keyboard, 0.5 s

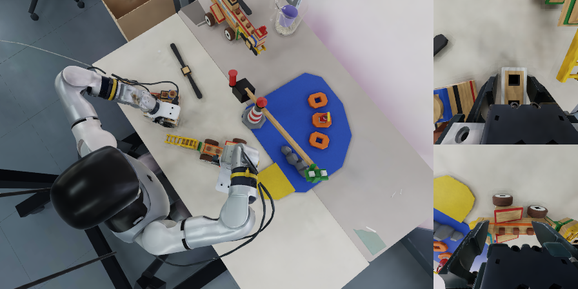R 39 798 87, -1 100 0, -96 -1 26, 75. L -158 881 255, 47 87 -14, -28 0 -96, 43. Camera 900, 0 98 19, 100 0 0

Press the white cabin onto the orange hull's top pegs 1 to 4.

L> d1
